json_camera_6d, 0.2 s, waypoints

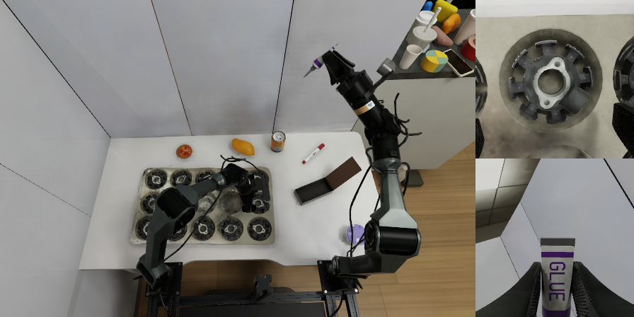R 219 -243 625, -63 -77 -12, 43 -47 77, 24. L 58 159 1073, 28 47 83, 3 87 -50, 99. Camera 1082, -3 -50 -87
{"right": {"position": [0.219, -0.243, 0.625], "rotation": [0.650, -0.436, -0.622, 0.426, -0.468, 0.774], "gripper": 0.024}, "left": {"position": [0.058, 0.159, 1.073], "rotation": [0.959, -0.164, -0.232, 0.027, 0.865, -0.501], "gripper": 0.099}}

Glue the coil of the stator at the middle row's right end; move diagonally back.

{"right": {"position": [0.219, -0.243, 0.625], "rotation": [0.651, -0.436, -0.621, 0.425, -0.468, 0.775], "gripper": 0.010}, "left": {"position": [0.070, 0.164, 1.073], "rotation": [0.954, -0.150, -0.260, 0.000, 0.866, -0.499], "gripper": 0.100}}
